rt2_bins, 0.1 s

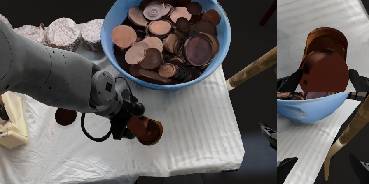R 251 -400 161, 73 32 -60, 39 -92 -2, 82. L 305 -27 72, -12 -40 -91, -96 29 0, 70. Camera 98 -4 812, 39 -5 -92, -13 -99 0

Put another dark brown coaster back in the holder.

0 128 128 128 128 128 128 0 127 125 128 128 128 125 82
